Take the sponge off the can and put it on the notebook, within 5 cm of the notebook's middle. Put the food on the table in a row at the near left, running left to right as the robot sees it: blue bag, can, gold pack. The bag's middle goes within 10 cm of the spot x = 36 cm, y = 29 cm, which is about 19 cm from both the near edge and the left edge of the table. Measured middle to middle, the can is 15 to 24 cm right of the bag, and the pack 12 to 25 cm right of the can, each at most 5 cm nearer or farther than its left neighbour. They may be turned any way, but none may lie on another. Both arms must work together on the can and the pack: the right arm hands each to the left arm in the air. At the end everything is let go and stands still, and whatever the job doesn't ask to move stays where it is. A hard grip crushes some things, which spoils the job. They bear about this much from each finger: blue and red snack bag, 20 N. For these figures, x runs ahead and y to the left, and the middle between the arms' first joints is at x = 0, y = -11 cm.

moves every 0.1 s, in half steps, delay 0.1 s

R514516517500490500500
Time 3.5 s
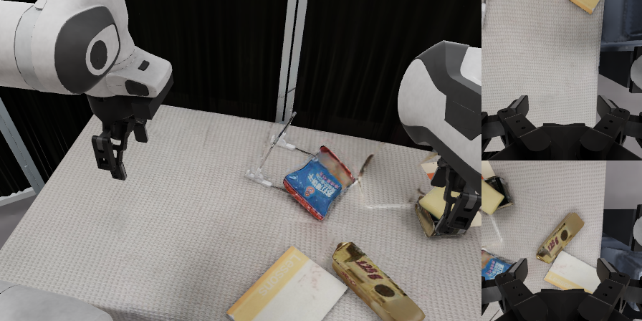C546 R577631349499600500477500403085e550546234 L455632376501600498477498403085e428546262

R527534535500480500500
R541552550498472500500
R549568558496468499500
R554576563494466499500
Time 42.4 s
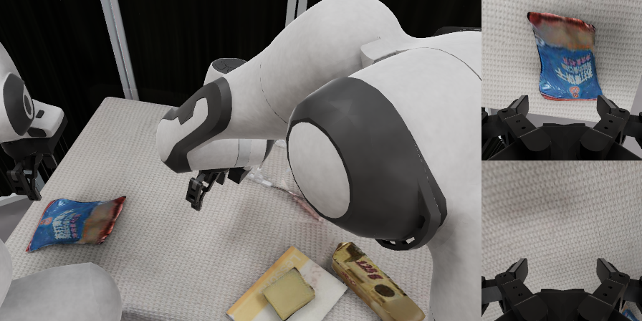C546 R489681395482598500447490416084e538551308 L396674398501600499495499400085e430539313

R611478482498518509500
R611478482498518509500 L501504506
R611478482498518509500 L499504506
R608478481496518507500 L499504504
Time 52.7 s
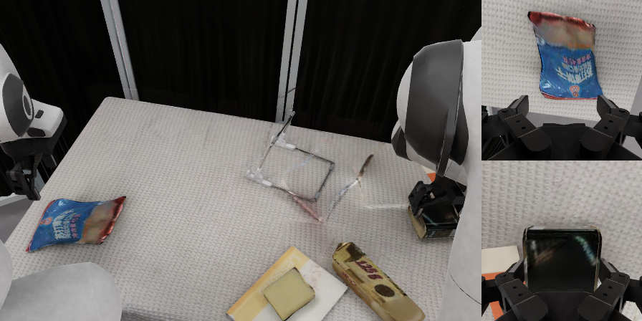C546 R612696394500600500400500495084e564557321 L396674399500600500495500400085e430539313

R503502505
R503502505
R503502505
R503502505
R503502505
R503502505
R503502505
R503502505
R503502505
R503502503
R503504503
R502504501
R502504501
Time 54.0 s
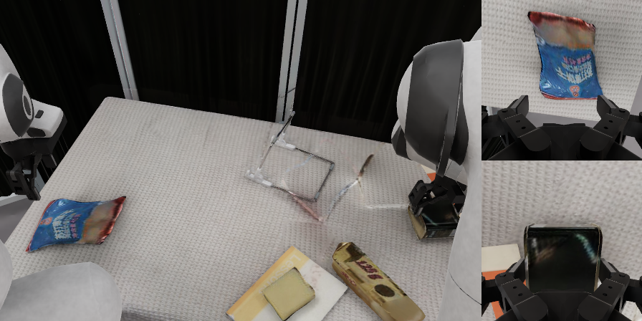C546 R612696395500600500400500495084e564557321 L396674399500600500495500400085e430539313

R502504501
R502504500500500500460
R502502500500500500460
R502500500500500500460
R502498500500500500460
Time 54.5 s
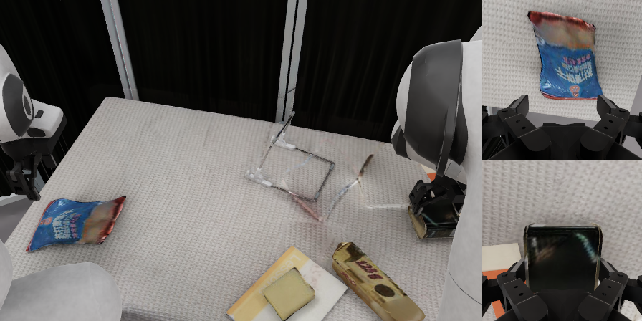C546 R612696395500600500400500495082e564557321 L396674399500600500495500400085e430539313

R501474498500500500460 L528496497493488497500
R501452498 L556490495488478493500
R493424497503492503490 L581484495485468489500
R484398500508486508490 L597478500485462487500
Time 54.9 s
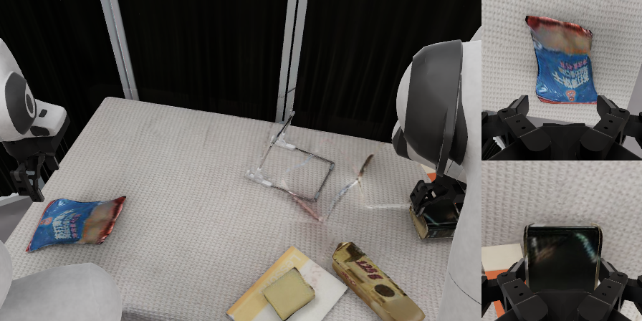C546 R613695395501600499400501494082e564556319 L401674397503600494501494400085e430539312

R461384499516476515490 L603474500484458485500
R445378493519468518490 L602474498484456485500
R426392483522462522490 L602474496482456486500
R408410475524460523490 L600476497482456486500
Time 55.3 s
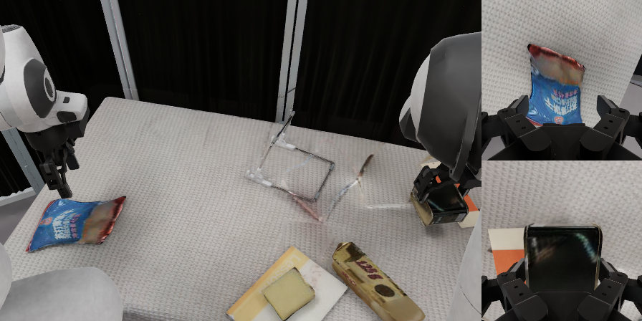C546 R610682397497600504402498482082e564551313 L416671396512598486519484403085e432539312

R392432470524460525490 L600476497482456486500
R386448469524460525490 L600478497482456486500
R386458469524462525490 L600478497482456486500
R391464472526462523490 L601476494482454486500
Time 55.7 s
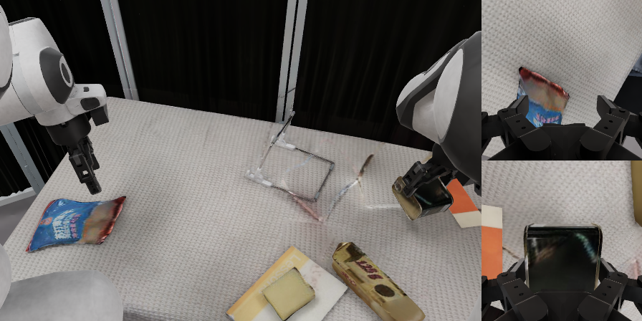C546 R595676396485598511408490462082e564546304 L430669395522595480535473410085e434539312

R395464473528462522490 L601476494482454486500
R397464475527462520490 L601476494480456486500
R398462477527462520490 L600476495480456486500
R398460477529464520490 L600476497480456486500
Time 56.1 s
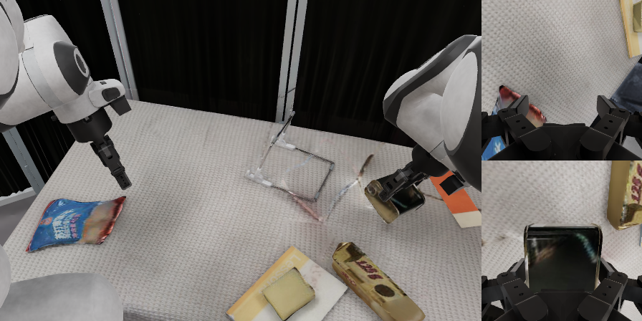C546 R581676394473595515418486444082e562544300 L444666394534591477550462422085e435539312

R398458477529464520490 L600476497480456486500
R397458475527464520490 L600476495480456486500
R397458473527462520490 L600476495480456486500
R395458473528462522490 L600476495480456486500
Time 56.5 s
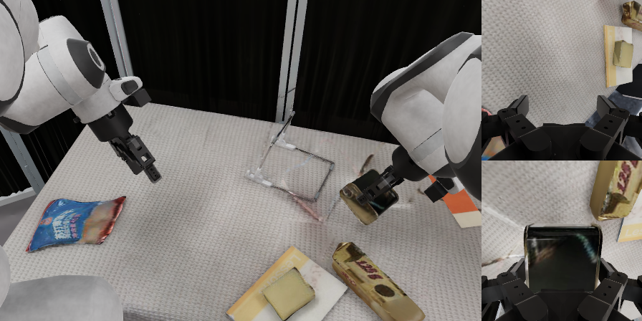C546 R567675393462591519431486429082e561543297 L459663394545586476560450438085e436539312

R394458476528462522490 L599476493480456486500
R394458476528464522490 L599476491478456487500
R392458476526464523490 L598478487478456487500
R392458476528464522490 L595480484478456487500
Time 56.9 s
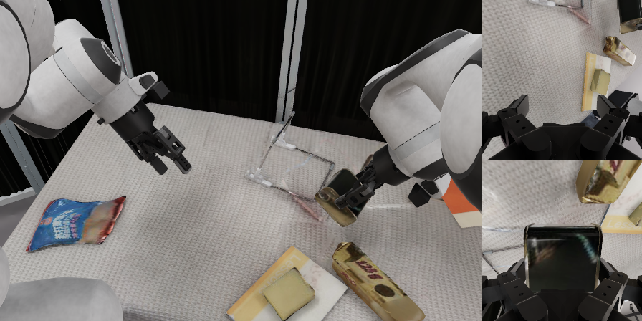C546 R551674391448584518450488414082e560542296 L475660394558578478567439458085e438539311

R392458476528462522490 L594480482479456489500
R394458478528464522490 L592482482479456489500
R396458477527464520490 L591482485482460492500
R396460479527464520490 L589486487485464495500
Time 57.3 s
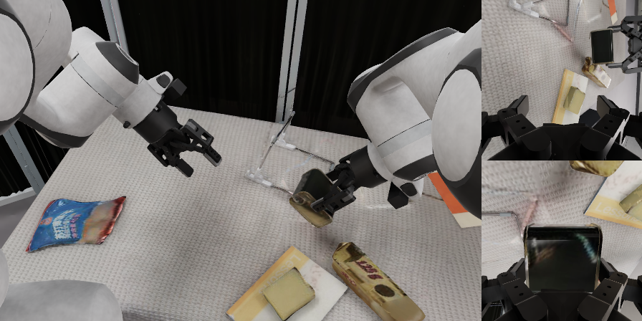C546 R538672390439578515466492406082e558542296 L488657393567571480567430475085e439539310

R403462482523472517490 L587490488491474498500
R412464484520480516490 L587492488494480501500
R440468488515488511490 L585504486497486505500
R463472490512494509490 L585516486499488504500
